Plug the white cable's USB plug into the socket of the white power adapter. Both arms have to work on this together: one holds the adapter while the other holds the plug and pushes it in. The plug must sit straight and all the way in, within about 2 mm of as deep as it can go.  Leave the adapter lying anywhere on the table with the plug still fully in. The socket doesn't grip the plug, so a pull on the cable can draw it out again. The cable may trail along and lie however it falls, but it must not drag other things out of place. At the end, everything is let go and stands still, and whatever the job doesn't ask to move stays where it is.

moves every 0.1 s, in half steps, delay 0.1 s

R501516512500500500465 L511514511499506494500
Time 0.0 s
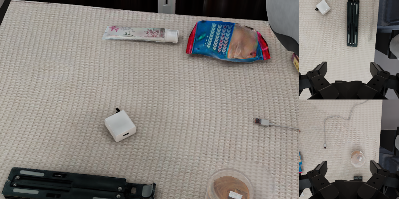C554 R559644355500600502487502401085e544560237 L433648365500600496489496401085e419559252

R501530522500502500465 L525526521499512490500
R503558542500502500468 L545550539498520480500
R502572552500502502477 L554562548497526474500
R501578558500504502485 L558568552495528472500
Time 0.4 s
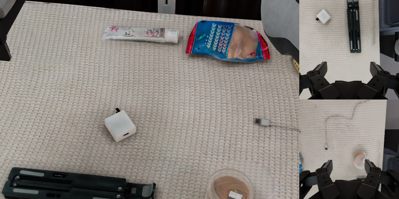C554 R559651360499600502486502401060e545557244 L440655370509599494477496403085e418556261

R501576556500504500494 L556566552493530475500
R501574556500504500500 L560564551491530475500
R501576556 L558566552489528473500
R503578556500502502500 L558568550489528473500
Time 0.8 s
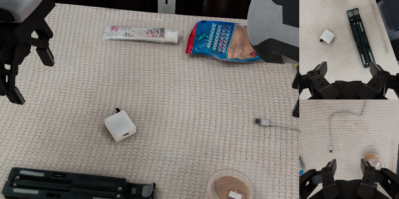C554 R560668371499600501483501401050e547553264 L452669379525596484455497411085e420553285

R502578554500504502500 L558568550487528475500
R500578550 L558568546485530478500
R500580550500504500500 L556570546483530478500
R500582548 L555572544483528478500
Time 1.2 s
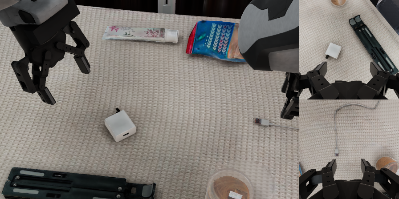C554 R560685381498600501481501402050e550554286 L464684388535588468436498423085e430558313

R501582546500504502500 L557572540481528478500
R501578540 L550570532482526480500
R500574534 L543568527482526484500
R499562524500502500500 L532558516486520487500
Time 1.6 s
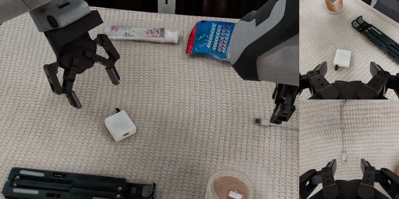C554 R561702389498600501479500402050e551559305 L474700394539577449421499438085e438572336

R500552516 L525548509487516489500
R499534510 L512532501491512493500
R499524506 L506522499493508495500
R498512502 L502508500
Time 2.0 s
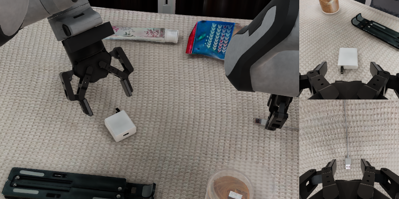C554 R561711392498600501478500403050e552564314 L479710395538570439415500447085e441583347

R498504502
hold
hold
hold
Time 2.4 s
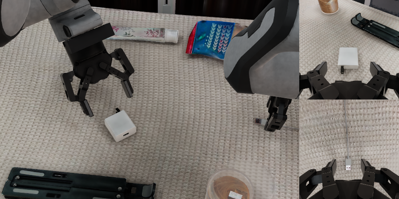C554 R561712392498600501478500403050e552565315 L479710395538569438415500448085e441584348

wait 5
R498504500500502502478 L504506498500502500483
R498508502500502502478 L505510493500502500483
R498510502500500500481 L507512493500500500486
R500510502500500500490 L505510493
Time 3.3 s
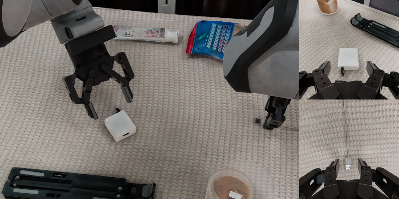C554 R560713392497600501477500403034e552565316 L480711394537569438414500449070e441585348

R500508500 L505510491
R500506500 L507510491
R500508502 L507510491
R500510502 L507510493
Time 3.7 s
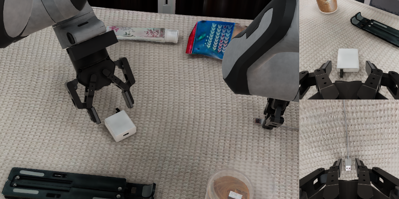C554 R560714392497600501477500403028e553566317 L481713393537569438414500449068e442585348

R500510502 L507512493
R500510500 L507512491
R500508500500502500500 L507512491
R500508500 L507510491
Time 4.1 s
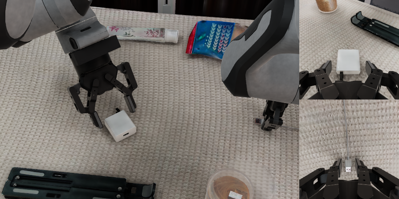C554 R560716392497600501477500403028e553567318 L482715391537569438414500449068e442585348

R500508502 L507510493
R500508502 L507512491
R500510502 L505512491
R500510500 L504508496
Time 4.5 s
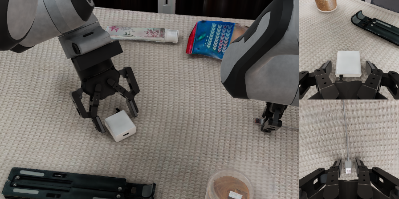C554 R560717392497600501476500403028e553567319 L483717389537569438414500449068e443586348

R500510500
R500514500
R500500500 L500500500
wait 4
R500498500
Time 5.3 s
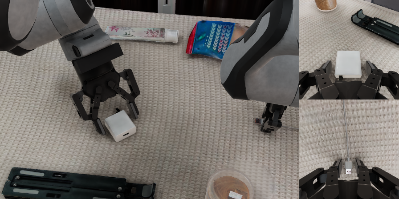C554 R560718392497600501476500403028e553568319 L483718389537569438414500448068e443586348

R500498500500500500472 L500498500500500500460
R500498500500500500472 L500500500500500500460
R500500498500500500475 L500500500500500500460
R500500498500500500484 L500500500500500500460
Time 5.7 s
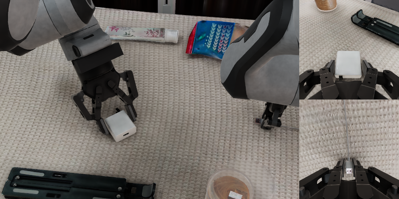C554 R560718393497600501476500403015e553568319 L483717389537569438414500448050e443586348

R500500498500500500487 L500500500500500500460
R500500498500500500487 L500500500500500500460
R500500498500500500487 L500500500500500500460
hold
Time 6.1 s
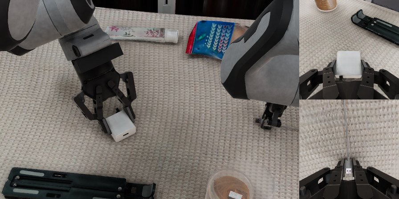C554 R560718392497600501476500403014e553567319 L483717389537569438414500448045e443585348

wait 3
R500494500 L500494500
R500486500 L500486500
R490476499500496498490 L508480499498488500490
R477472497500494498490 L516476498498476500490
R449476494500490498490 L532482496500458500490
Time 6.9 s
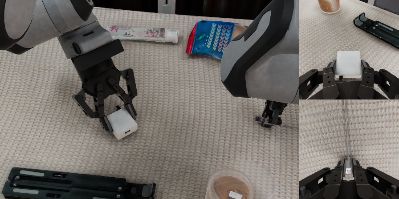C554 R559715392497600501478500402014e552566317 L484715389541569440418499443045e443583347

R432484490500486496490 L544484495502446500490
R424494491500486496490 L553492492502442500490
R426500490500486496490 L556496494500442500490
R433508494500486496490 L556504497500442500490
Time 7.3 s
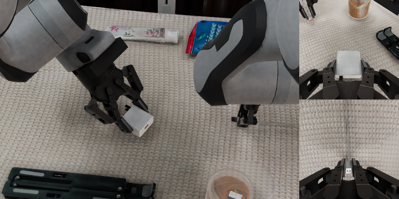C554 R544712390499600500488500401014e547564314 L493712389561569460446499416045e441576340

R429512496500488496490 L554506498502442500490
R429514498500488496490 L548512496502446500490
R434514502500488496490 L544516497502450500490
R452508506502494498490 L530516500502464500490
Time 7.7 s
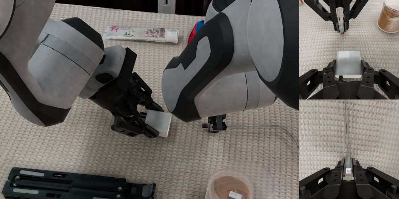C554 R529714388502600500498500400014e542565315 L504714388571569488484499401045e443572336

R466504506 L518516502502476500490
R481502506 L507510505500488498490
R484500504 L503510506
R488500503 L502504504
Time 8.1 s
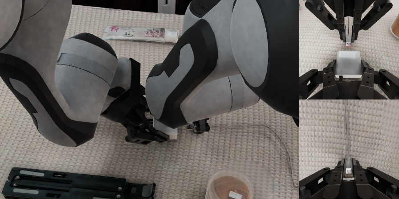C554 R523715388502600501499501400014e539566316 L506717388572569499500500400045e445573335

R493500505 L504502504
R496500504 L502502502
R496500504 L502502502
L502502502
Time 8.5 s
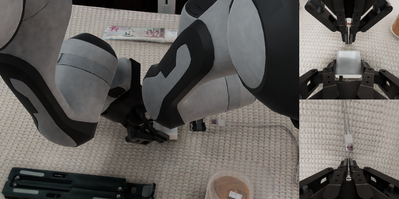C554 R521715388502600501499501400003e539566316 L507717388572569499500500400045e445573336

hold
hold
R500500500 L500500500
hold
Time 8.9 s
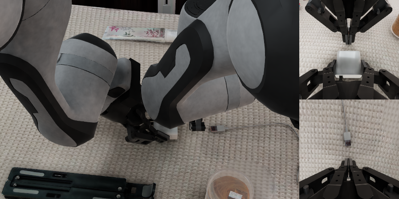C554 R521715389502600501499501400002e539566316 L507717388572569499500500400045e445573336

hold
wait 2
R520488502500496502540
R543476503500494504540
R565478503499492508540
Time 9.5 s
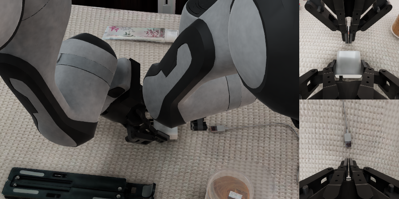C554 R524714389502600501501501400008e540565316 L507717388572569499500500400045e445573336

R568492500499492508538
R548504498499494506530
R530504500500496504522
R506502501500498504513
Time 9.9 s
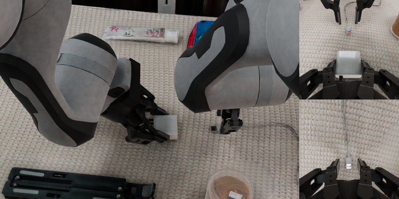C554 R537712389498600500506500400041e546564314 L507717388572569499500500400045e445573336

R500502502500498502505
hold
hold
hold
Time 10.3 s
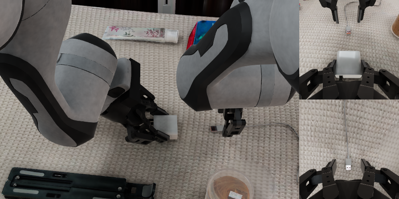C554 R537712389497600500507500400050e546564314 L507717388572569499500500400045e445573336

hold
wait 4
R500506500500500500478
R498512500500500500478
R498510500500500500481
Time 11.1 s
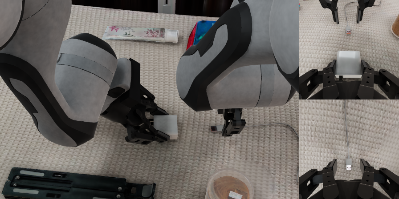C554 R537713389497600500507500400043e546564314 L507717388572569499500500400045e445573336

R498510500500500500490
R500510500
R500510500
R500510500
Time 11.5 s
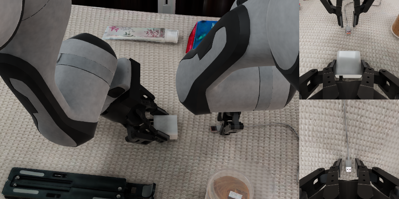C554 R537716389497600500507500400028e546565316 L507717388572569499500500400045e445573336

R500510500
R500508500
R500510502
R500506502
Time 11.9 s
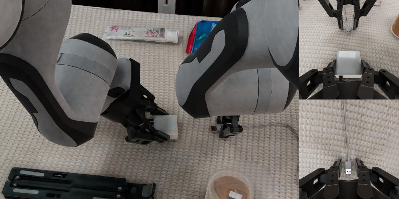C554 R537718389497600500507500400028e546567318 L507717388572569499500500400045e445573336

R500510500
R502512500
R500500500
hold
R500498500
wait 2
R500496498
R500498498500500500472
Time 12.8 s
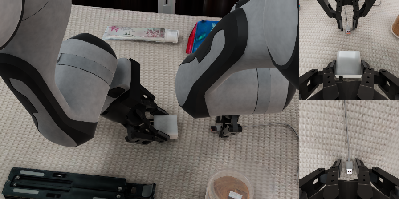C554 R536718389497600500507500400028e546567318 L507717388572569499500500400045e445573336

R502498498500500500472
R502498498500500500475
R502498498500500500484
R500498498500500500487
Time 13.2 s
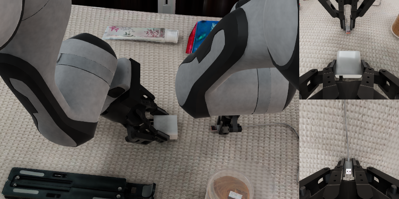C554 R537717389497600500507500400014e546567318 L507717388572569499500500400045e445573336

R500500500500500500487
R500500500500500500487
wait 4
R500494500
R500486500
R471482497500506496490
R443484495499510492490
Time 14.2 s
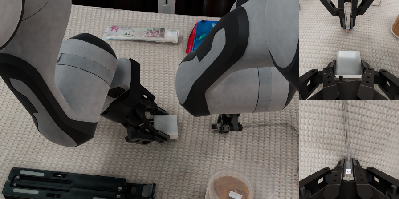C554 R536716389497600500506500400014e545566317 L507717388572569499500500400045e445573336

R427496494501510490490
R439504499501508492490
R474506503500504496490
R486506504
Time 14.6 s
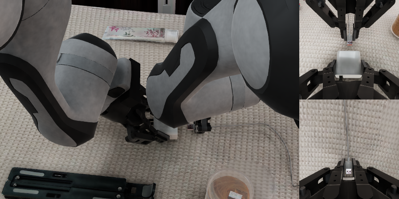C554 R523715388503600500500500400014e539565315 L507717388572569499500500400045e445573336

R492502503
R490502501
R492502501
hold
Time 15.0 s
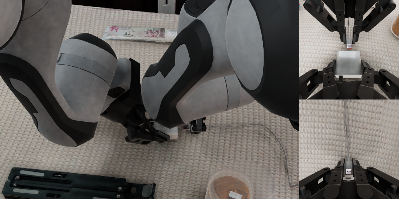C554 R521715388503600500500500400014e538566316 L507717388572569499500500400045e445573336

hold
hold
R496502502
R492502501
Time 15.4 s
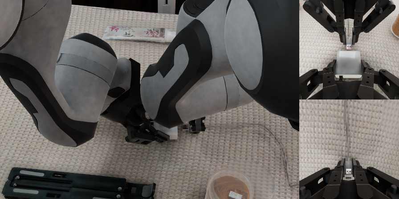C554 R521715388503600500500500400014e538566316 L507717388572569499500500400045e445573336

R488502501
R486502500
R490500501
R492500501
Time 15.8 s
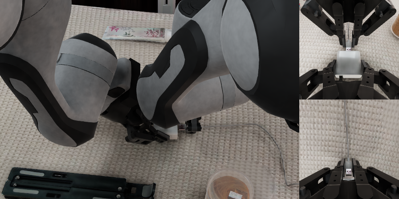C554 R519715388503600500500500400014e537566316 L507717388572569499500500400045e445573336

R494500501
R494500499
R496500498
R496498500
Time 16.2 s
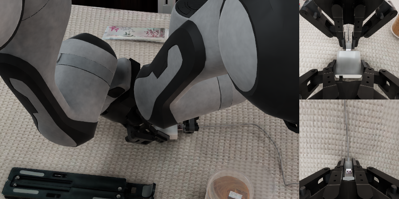C554 R518715389503600500500500400014e537566316 L507717388572569499500500400045e445573336

R496496500
R498494500
R498494500
R498492500
R496494500
R494494501
R492496501
R488498501
R486498502
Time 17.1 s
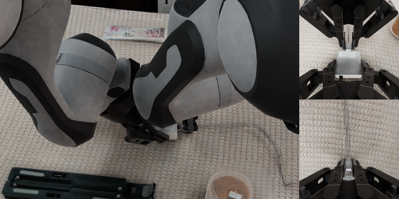C554 R518715388503600500500500400014e537566316 L506717388572569499500499400045e445573336

R486500502
R484500500
R482500500 L504500500
R482500500 L504500500
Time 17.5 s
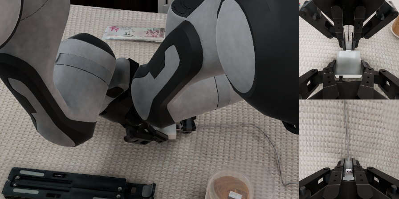C554 R517715388503600500499500400014e536566316 L506717388572569499500499400045e445573336

R484500500 L506500499
R488500499 L508500499
R488500501 L508500499
R490500501 L508500501
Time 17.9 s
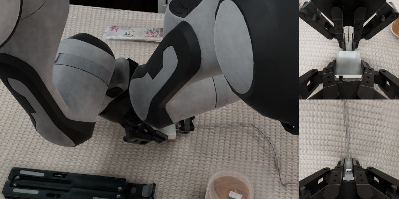C554 R516715389503600500500500400014e536567316 L506717388572569500500499400045e445573336

R490500501 L508500501
R490500501 L508500501
R490500501 L506500499
R492500501 L506500499
R492500501 L506500499
R494500501 L506500499
L506500499
L506500501
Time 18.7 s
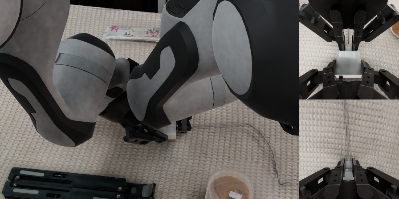C554 R515715389503600500500500400014e536567317 L506717388572569500500500400045e445573336

L506500501
L506500501
L506500499
R500500500502500500527 L506500499500500500530
R500500500502500500527 L506500499500500500530
R500500500500500500527 L506500499500500500530
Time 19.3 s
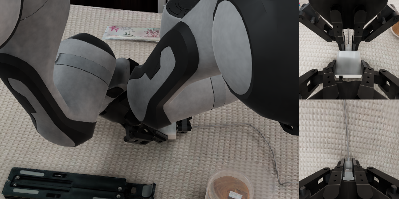C554 R514715389503600500500501400018e536567317 L506717388572569499499499400049e445573336

R506500497498500500518 L500500504500500500523
R506500499500500500510 L495500507500498500514
hold
hold
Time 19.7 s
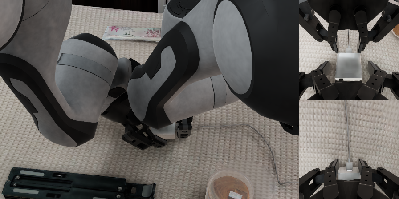C554 R515715389503600500500500400040e536567316 L506718388572569499500499400076e445573336

hold
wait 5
R500484500 L490488499
R502470500 L480478500
R508446499 L464456498
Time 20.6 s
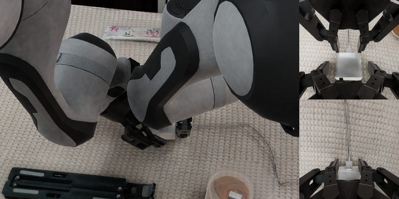C554 R515714389503600501500501400040e536566315 L506716389572569500500499400076e444572335

R512436497 L454446499
R516434496 L455440497
R518438496 L461442496
R516456498 L473458495
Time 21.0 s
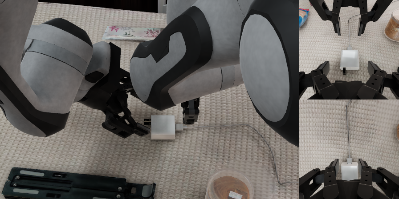C554 R518701389503600501500501400040e539560306 L497705389572569500500500400076e439565327

R512470499 L481470496
R504490498 L492488497
L498496498
hold
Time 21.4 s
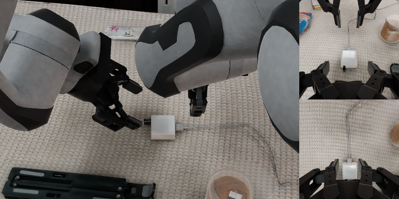C554 R520695389503600501500501400040e541558301 L494700389572569500500499400076e436562322

hold
hold
hold
hold
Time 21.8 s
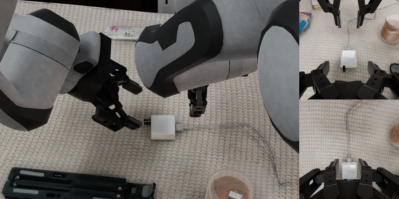C554 R520695389503600501500501400040e541558301 L494700388572569500500499400076e436562322

hold
hold
hold
hold
